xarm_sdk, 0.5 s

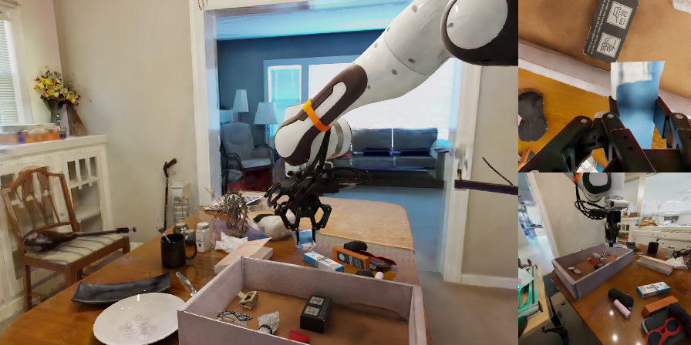R 501 -268 192, -6 0 -100, 91 41 -6, 36. Camera 197 548 539, 47 -86 -19, -88 -48 -1
arm.set_servo_cartesian([501.3, -267.8, 192.5, -176.7, -1.4, 114.5])
arm.set_gripper_position(351)

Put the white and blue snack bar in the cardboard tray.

arm.set_servo_cartesian([457.2, -195.6, 192.4, -174.7, 0.0, 108.1])
arm.set_gripper_position(1)
